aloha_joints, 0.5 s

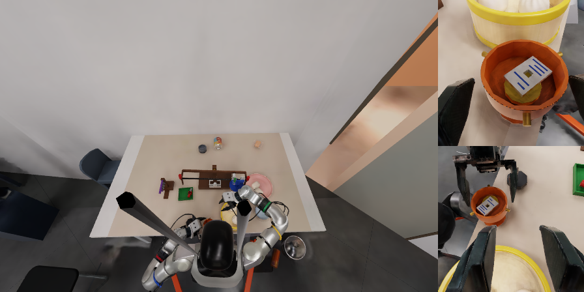R joints -90 -64 74 -6 64 15 65, 238 -7 165, -26 75 -61, 94 33 0, 38. L joints 27 50 -1 -45 -26 14 -38, 159 70 62, 39 -83 -41, -90 -43 2, 80. Camera -71 -6 1077, 63 2 -78, 3 -100 0
[0.470, 0.879, -0.025, -0.788, -0.454, 0.246, -0.656, 0.97, -1.575, -1.121, 1.288, -0.097, 1.118, 0.267, 1.131, 0.46]

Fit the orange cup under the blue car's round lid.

[0.417, 0.893, -0.100, -0.769, -0.446, 0.249, -0.603, 0.33, -1.575, -1.121, 1.288, -0.097, 1.118, 0.267, 1.131, 0.45]
